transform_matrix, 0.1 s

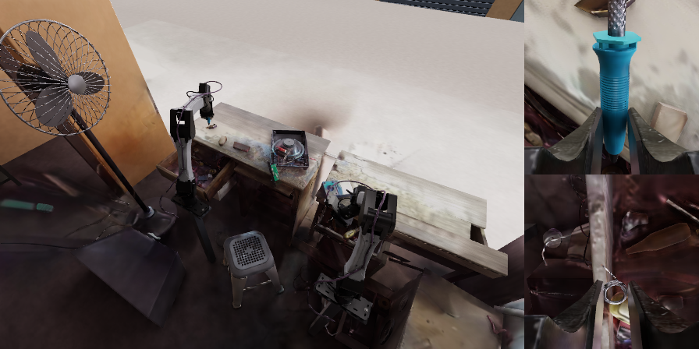R 323 -271 -32, -3 47 -88, 100 4 -1, 18. L 464 659 163, 53 44 -73, 63 -77 -1, 18. Camera -389 -285 982, 57 37 -74, 54 -84 0
right matrix: -0.028 0.999 -0.028 0.323 0.883 0.038 0.467 -0.271 0.468 -0.011 -0.884 -0.032; gripper: 0.018
left matrix: 0.568 0.634 0.525 0.464 0.454 -0.773 0.442 0.659 0.687 -0.013 -0.727 0.163; gripper: 0.018

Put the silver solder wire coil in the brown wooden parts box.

right matrix: -0.020 1.000 0.013 0.340 0.885 0.012 0.465 -0.285 0.465 0.021 -0.885 -0.046; gripper: 0.000
left matrix: 0.631 0.653 0.419 0.451 0.546 -0.757 0.359 0.656 0.551 0.003 -0.834 0.112; gripper: 0.000
